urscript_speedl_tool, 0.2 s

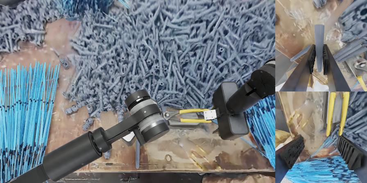R 245 622 178, 0 100 0, -1 0 100, 60. L -1 685 166, 1 100 0, 60 -1 80, 13. Camera 746, -1 91 42, 100 1 0

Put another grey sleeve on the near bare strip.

speedl(in_tool([0.000, 0.000, 0.000, 0.00, 0.00, 0.00]), a=5) # right
rq_move(63) # right
speedl(in_tool([-0.150, -0.055, -0.035, 0.01, -0.01, 1.39]), a=5) # left
rq_move(255) # left
